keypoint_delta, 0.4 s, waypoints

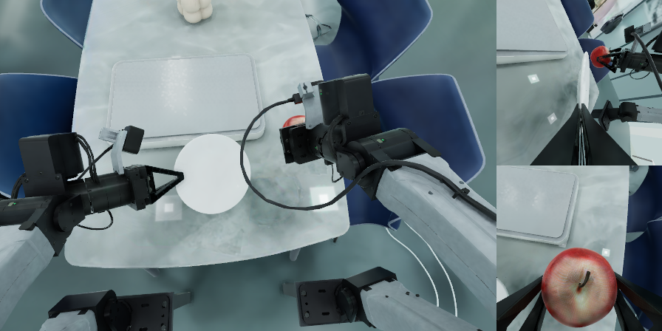R 126 479 276, -19 79 58, 95 0 30, 78. L -118 469 176, 80 44 40, 58 -74 -34, 3. Camera 611, 3 92 39, 100 -4 0

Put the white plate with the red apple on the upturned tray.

R500500500505500501495500499 L518514554421517588417503578
